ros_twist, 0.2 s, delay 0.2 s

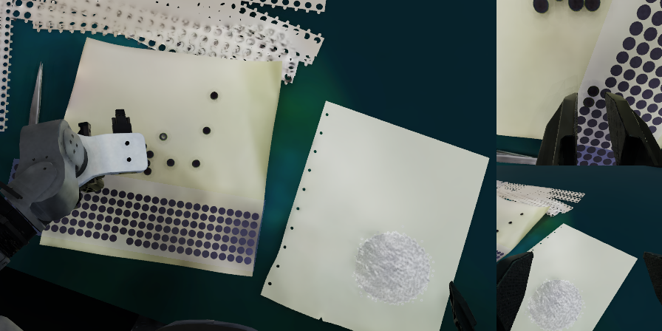R 166 -275 175, 88 40 -26, 40 -92 -6, 82. L 269 195 23, 2 -10 -100, -97 -24 0, 19. Camera 103 -18 960, 21 2 -98, 8 -100 0

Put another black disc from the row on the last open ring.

right_twist: {linear: {x: 0.001, y: -0.002, z: -0.001}, angular: {x: 0.00, y: 0.00, z: 0.00}}
right_gripper: {position: 0.082}
left_twist: {linear: {x: 0.000, y: 0.000, z: 0.000}, angular: {x: 0.00, y: 0.00, z: 0.00}}
left_gripper: {position: 0.020}
